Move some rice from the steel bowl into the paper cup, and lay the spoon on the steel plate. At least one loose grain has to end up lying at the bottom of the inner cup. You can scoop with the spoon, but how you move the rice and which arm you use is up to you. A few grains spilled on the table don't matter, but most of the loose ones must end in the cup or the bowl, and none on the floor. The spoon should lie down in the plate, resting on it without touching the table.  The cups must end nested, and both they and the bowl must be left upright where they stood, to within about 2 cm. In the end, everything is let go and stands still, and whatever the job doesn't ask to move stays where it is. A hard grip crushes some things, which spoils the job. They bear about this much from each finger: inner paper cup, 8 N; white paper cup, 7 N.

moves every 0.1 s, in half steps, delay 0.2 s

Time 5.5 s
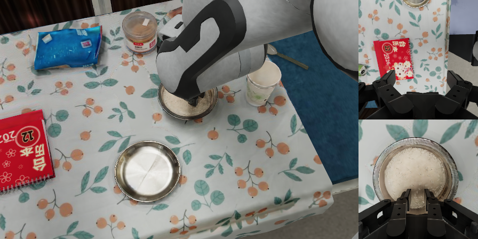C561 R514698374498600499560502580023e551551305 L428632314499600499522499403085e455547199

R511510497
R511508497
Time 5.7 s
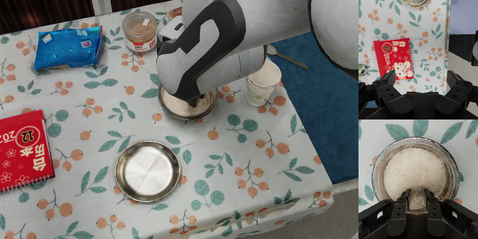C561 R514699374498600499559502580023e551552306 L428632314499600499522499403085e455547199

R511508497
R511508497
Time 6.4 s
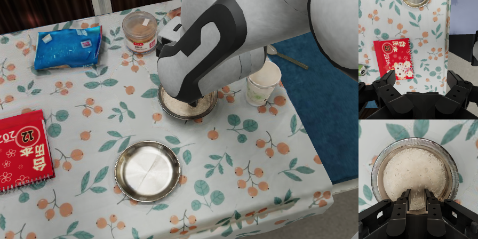C561 R514699374499600500557501582023e551552306 L428632314499600499522499403085e455547199

R510508494
R510508494
R510508494
R510508494
R510508494
R510508494
R510508494
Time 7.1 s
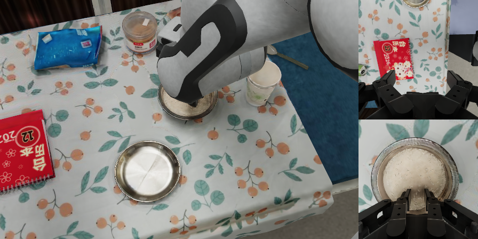C561 R514699374499600500558501582023e551552306 L428632314499600499522499403085e455547199

R510508494
R510508494
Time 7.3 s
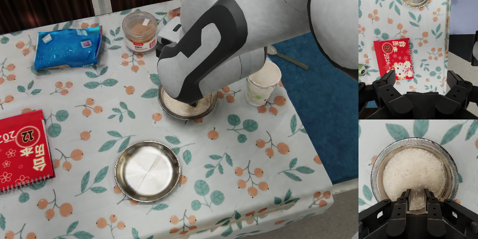C561 R514699374499600500558500582023e551552306 L428632314499600499522499403085e455547199

R510508494
R510500494
R511492497
R511492497
R509492496
R511492497
R511492497
R509492496
R511492497
R511492497
R511492497
R511492497
R511492497
R511492497
R511492497
R511492497
R511492497
R511492497
R511492497
R511492497
R511492497
R509492496
R509492496
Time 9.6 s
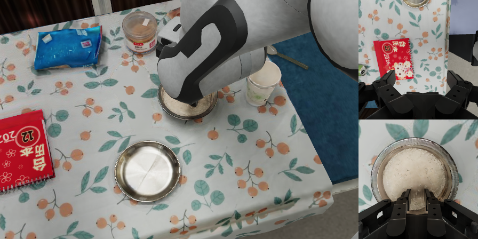C561 R514699374499600500558500582023e551552306 L428632314499600499522499403085e455547199

R507492496
R505492495
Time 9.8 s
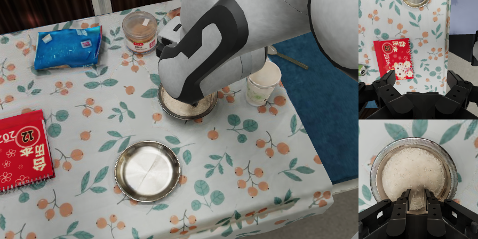C561 R515699375500600500558500581023e551552306 L428632314499600499522499403085e455547199

R506492493
R504492493
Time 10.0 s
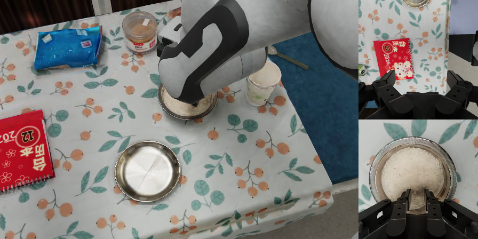C561 R515699375500600500558500581023e551552306 L428632314499600499522499403085e455547199

R502492494
R499492496
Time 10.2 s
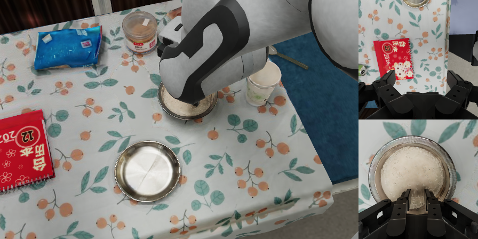C561 R515699375500600500558500581023e551551305 L428632314499600499522499403085e455547199

R499494496
R499494496
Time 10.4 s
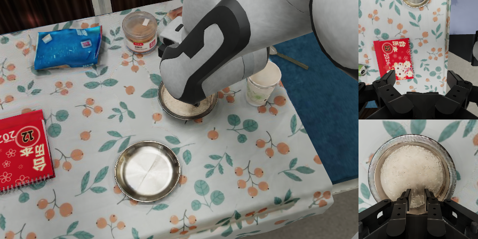C561 R516699374500600500558500581023e551551305 L428632314499600499522499403085e455547199

R499496496
R500500494
R500504494
R500508492
R500508492
R500508494
R500508494
R500508494
R500508494
R500508494
R500506494
R500506494
R500506494
R500506494
R500506494
R500506494
R500506494
R499502498498500501491
R500498500498500501491
R500498500498500501478
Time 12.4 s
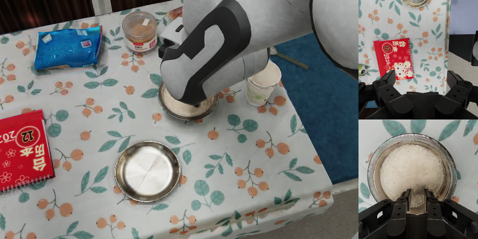C561 R516699374500600500558499581023e551551305 L428632314499600499522499403085e455547199

R499500502498500501486
R499500502498500501487
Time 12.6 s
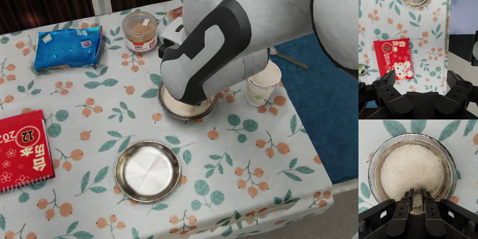C561 R516699374500600500558499581013e551551305 L428632314499600499522499403085e455547199

hold
hold
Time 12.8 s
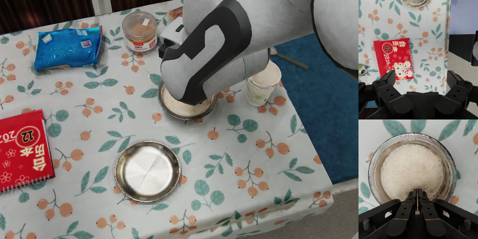C561 R516699374500600500558499581002e552551305 L428632314499600499522499403085e455547199

hold
R496500501
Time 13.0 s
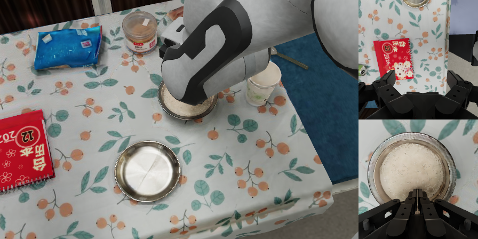C561 R516699374500600500559500581002e552551305 L428632314499600499522499403085e455547199

R496500501
R496500501
R496500501
R494500500
R494500500
R494500500
R494500500
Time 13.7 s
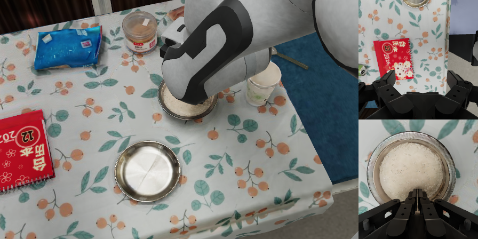C561 R516699374500600500559500581002e552551305 L428632314499600499522499403085e455547199

R494500500
R493500502
R493500502
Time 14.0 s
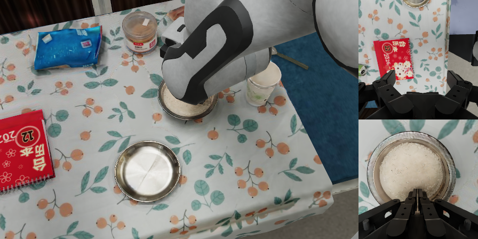C561 R516699374500600500558500581002e552551305 L428632314499600499522499403085e455547199

R493500502
R495500505
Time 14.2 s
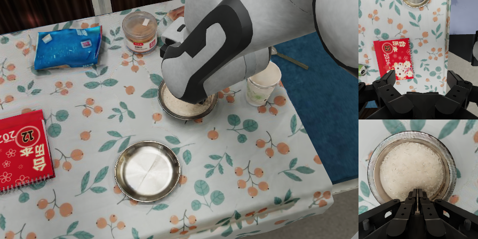C561 R516699374500600499558500581002e552551305 L428632314499600499522499403085e455547199

R495500505
R495500505
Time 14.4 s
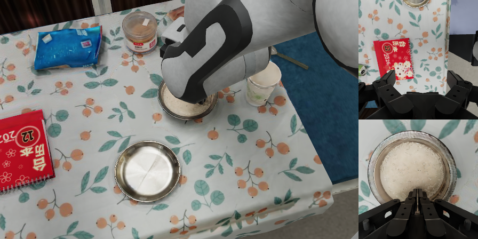C561 R516699374500600499558501581002e552551305 L428632314499600499522499403085e455547199

R495500505
R495500505
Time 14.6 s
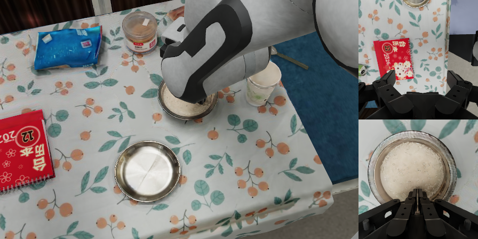C561 R516699374500600499558501581002e552551305 L428632314499600499522499403085e455547199

R495468505
R495436505
R505388505
R517346507
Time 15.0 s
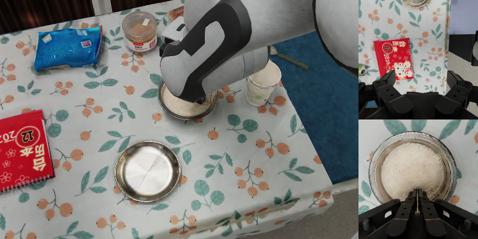C561 R515696374500600498558502581002e552550304 L428632314499600499522499403085e455547199

R559340510
R598354512506500500498
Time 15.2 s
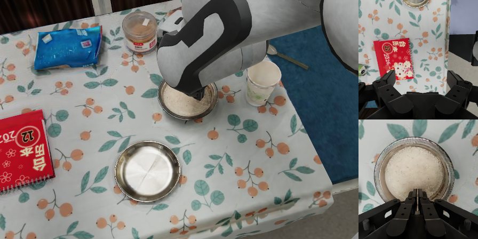C561 R516687375500600497558503581002e555547299 L428632314499600499522499403085e455547199

R629400512506502500498
R646444511
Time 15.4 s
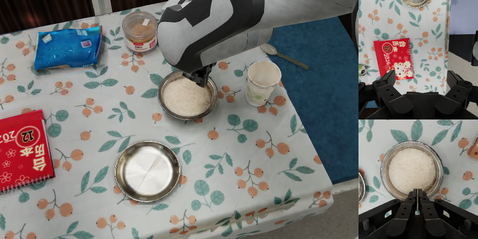C561 R519678377499600498558502582002e557545293 L428632314499600499522499403085e455547199

R643478506
R632492503
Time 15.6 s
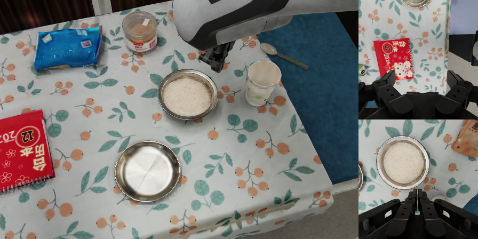C561 R533672380499600499558501581002e561542288 L428632314499600499522499403085e455547199

R606510500
R583520500
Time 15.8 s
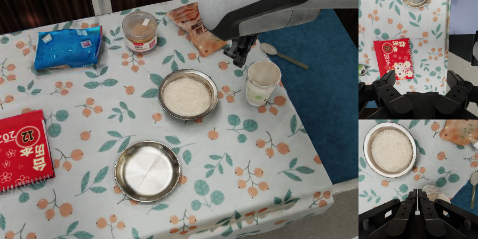C561 R541673381500600498558502581002e563542288 L427632314499600499522499403085e455547199

R552536498
R527552499
